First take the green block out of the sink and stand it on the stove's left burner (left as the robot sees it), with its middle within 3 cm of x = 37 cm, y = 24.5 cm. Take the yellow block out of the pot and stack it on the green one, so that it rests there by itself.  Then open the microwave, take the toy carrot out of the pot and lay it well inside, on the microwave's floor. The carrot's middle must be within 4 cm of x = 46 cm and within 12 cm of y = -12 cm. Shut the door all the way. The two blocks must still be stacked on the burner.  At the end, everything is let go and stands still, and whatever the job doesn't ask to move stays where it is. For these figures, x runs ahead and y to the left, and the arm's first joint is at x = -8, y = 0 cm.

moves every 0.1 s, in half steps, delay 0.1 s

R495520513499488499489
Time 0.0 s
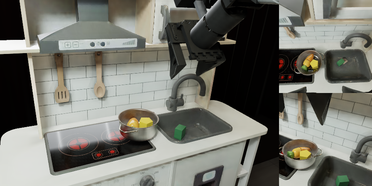C523 R529545393470566569592503538074

R492538527499476499489
R499562542496466496500
R507590554490460490500
R507596543488462487500
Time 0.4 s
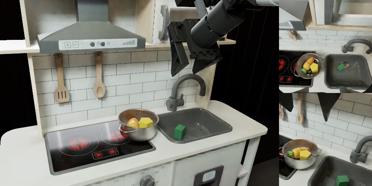C523 R529545398464564568589502546064

R507594543488462487500
R508584547492462488500
R514580558496462490500
R517582559496466490500
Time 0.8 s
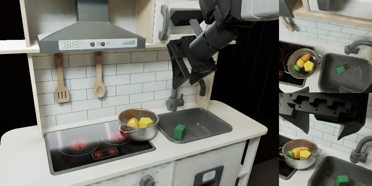C523 R532557406458570558581500559063

R517578556497466491500
R515576554497466491500
R511564541497472494500
R513568540495474494500
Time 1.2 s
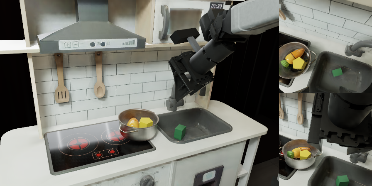C523 R535569414454573550572498569063

R514574536495474494500
R519586543493474496500
R518574527493480496500
R520576525492480497500
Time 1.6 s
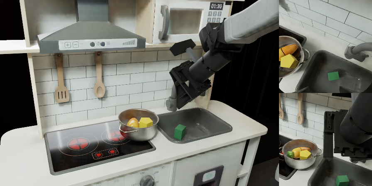C523 R537578420451575544565498576063

R520570525494480500500
R523574528493482501500
R532568522494486500500
R531552518496488501500
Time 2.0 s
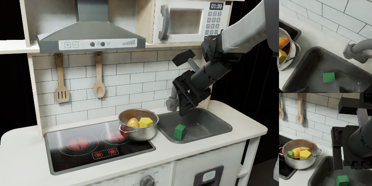C523 R540587425449577539559499580063

R528536518500490500500
R524528516500492500500
R515530505497494500500
R506536492493494501500
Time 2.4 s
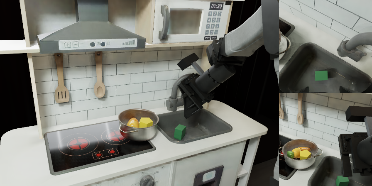C523 R545589428448576539557497582063

R501540483490494501500
R499544479487494501500
R498548474486496502500
R497552470484496501500
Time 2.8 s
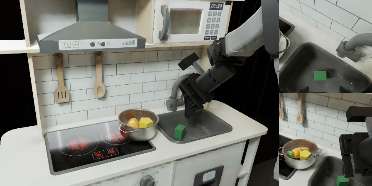C523 R545589429448576539556496583063

R495554469484496501500
R497554470484496501500
R497552470484496501500
R498550472484496501500
R497550470484496501500
R497550470484496501500
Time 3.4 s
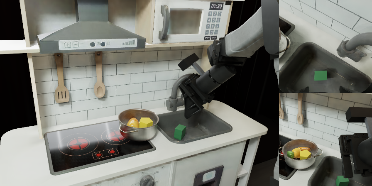C523 R545589428447576539556496583063

R497546473486496502500
R499530482490498501500
R499508493
R500496497
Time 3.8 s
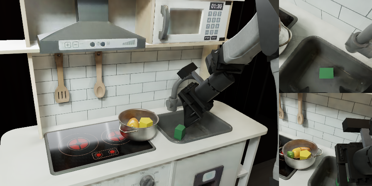C523 R544596425446578533554502584063

R501496499
R501496499
R501496499
R501496499
R501496499
R501496499
R501496499
R500496500
R500496500
R501496501
R501496501
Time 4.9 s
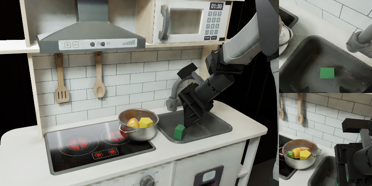C523 R544596425446578532554503584063

R500494503
R500494503
R500494503
R501494504
R501496504
R489504521510500505500
R480514538518500508500
R473528542519500512500
R472544537515500513500
R477548522508502512500
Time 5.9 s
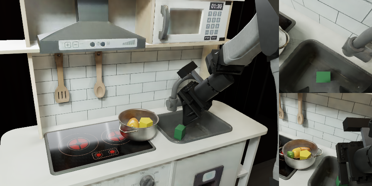C523 R543595428445574537554498584063

R480554514504502510500
R480552508501500510500
R478548509501500510500
R480546508501500510500
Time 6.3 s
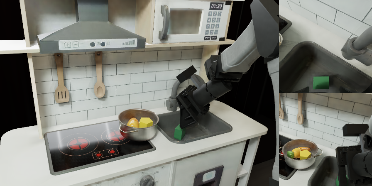C523 R542600430442571540555498584063

R481544504500500508500
R482542501498500507500
R483544499498500507500
R482546498497500508500
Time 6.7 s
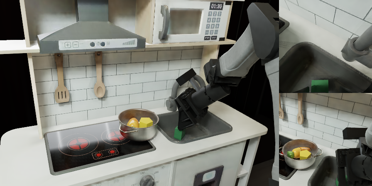C523 R541602432440569540555499583063

R482544495496500507500
R485540495497500506500
R486534494
R486530494
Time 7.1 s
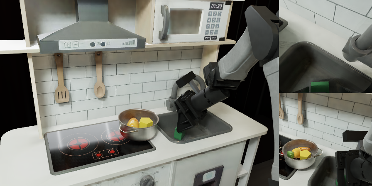C523 R540604432439569540555500583063

R487530493
R487530493
R487530493
R489526494
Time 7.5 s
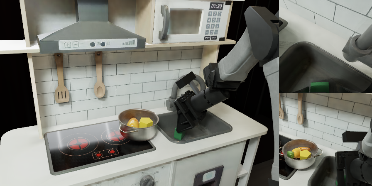C523 R540605432439568541555500583063

R490516495
R494504500
R500498503
R503496503
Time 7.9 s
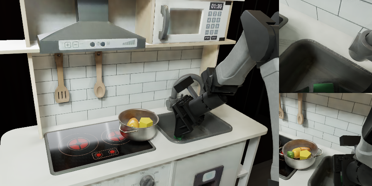C523 R538608431438568539555502583063

hold
hold
hold
R503498500499500499460
R503498500499500499460
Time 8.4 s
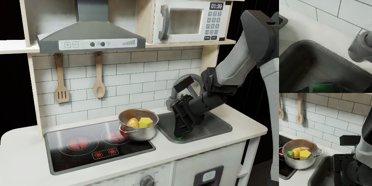C523 R538608431438568540555501583056

R503498500499500499460
R503500500499500499467
R503500500499500499467
R503500500499500499467
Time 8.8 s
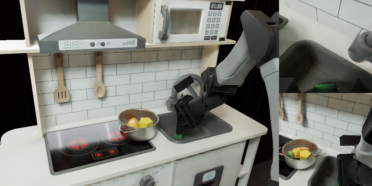C523 R538608431438568540555501584033

R501458513508500500490
R499416525518500499490
R508406526519506496490
R516396529521510494490
R509388516517522492490
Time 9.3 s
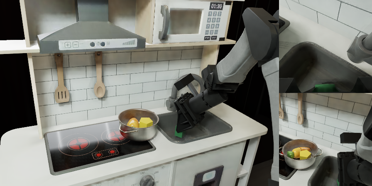C523 R538604432438567541555500583033

R499392499510530490490
R481392468503538494490
R466398441497542497490
R464410427496542501490
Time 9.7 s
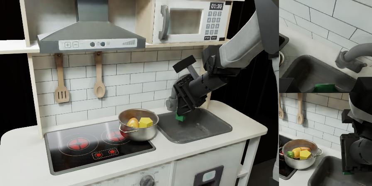C523 R537589432446566552564493576033

R468416428497542503490
R472426438498540504490
R473434445501538504490
R469444450501536504490
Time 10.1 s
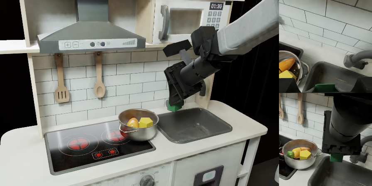C523 R529576422453565559575494566033

R466452449501536504490
R450444459505534509490
R439432467510534510490
R434456471505530509490
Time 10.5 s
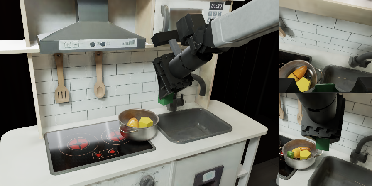C523 R519568416459563566582495557033

R434476477501528507490
R452484487501526504490
R448484491501524504490
R441490490501520504490
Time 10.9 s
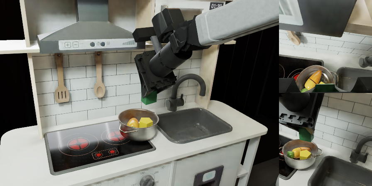C523 R507566410463562569586496550033

R442492488501516504490
R437492488503514506490
R432490492505512509490
R428488496507512510490
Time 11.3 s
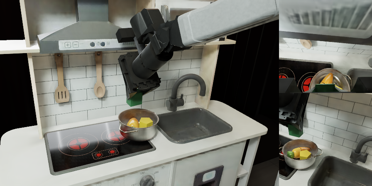C523 R497566407464562569588498547033

R421492495505508511490
R415494497507506513490
R431492502508506514490
R432502501507506513490
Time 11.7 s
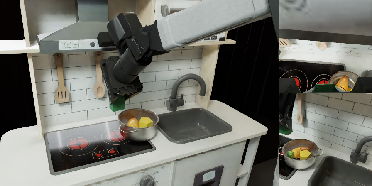C523 R485570403463563568588499548033

R431508499505504511490
R421514492502498511490
R416518483501490513490
R428510485501490513490
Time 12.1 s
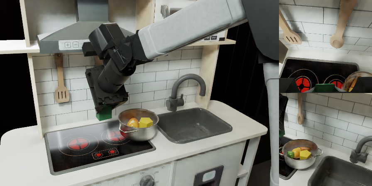C523 R476576400462565566587501550033

R428510482502486511490
R421510478502482511490
R424506478504482510490
R438514475503482509490
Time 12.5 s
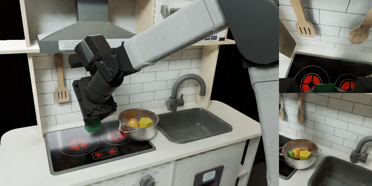C523 R469582395459567561584501555033

R457516483503486506490
R468516489503488506490
R478520491503490503490
R481522488503490503490
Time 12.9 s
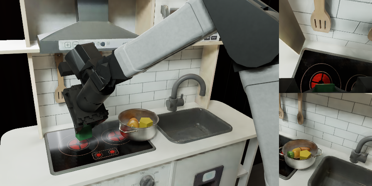C523 R464586392456568558581502559033

R483520488501490501490
R486522488501492501490
R487522493501494501490
R490524493503494503490
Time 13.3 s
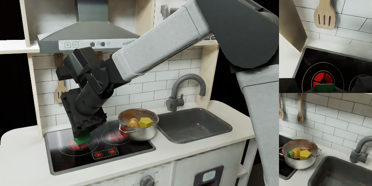C523 R463589391455569557579502561033

R490526493503494503490
R492524494501494501490
R487518495503494503490
R487510495503494503490
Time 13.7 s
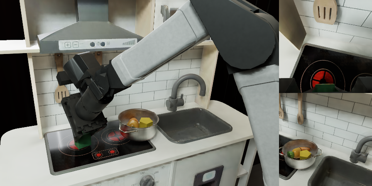C523 R464592390455570556579502561033

R489504497504496504490
R489504497504494504490
R489504497503494503490
R490506495504494502490
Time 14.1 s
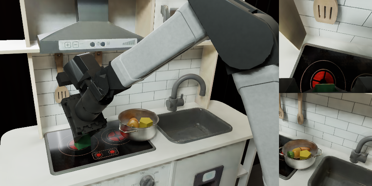C523 R463592390455570556579502561033

R490504495
R493504496
R497502500
hold
